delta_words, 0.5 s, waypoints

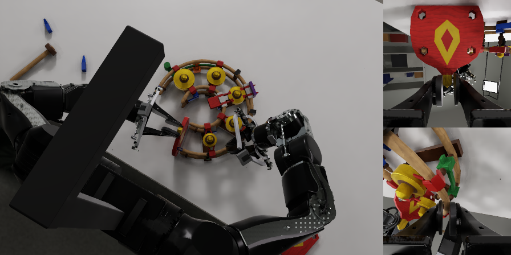R 100 1125 190, -69 72 -11, 49 35 -80, 10. L -37 1081 225, 93 17 -34, 34 0 94, 16. Camera 1193, 0 98 21, 100 0 0

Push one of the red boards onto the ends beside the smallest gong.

R left 1 down 3 near 2 tipnear 1 tipright 1 close 10 L right 8 near 4 tipright 2 close 16
